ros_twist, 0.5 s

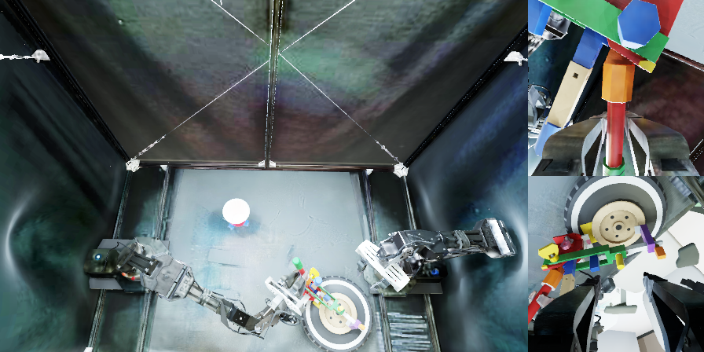R -82 -295 269, -28 14 -95, -76 -63 13, 42. L -50 -118 197, 71 -69 -11, 56 66 -51, 13. Camera -213 27 1238, 44 -1 -90, 1 -100 2

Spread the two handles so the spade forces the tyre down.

right_twist: {linear: {x: 0.000, y: 0.000, z: 0.000}, angular: {x: 0.00, y: 0.00, z: 0.00}}
right_gripper: {position: 0.042}
left_twist: {linear: {x: -0.038, y: -0.053, z: 0.000}, angular: {x: 0.38, y: -0.33, z: 0.03}}
left_gripper: {position: 0.000}
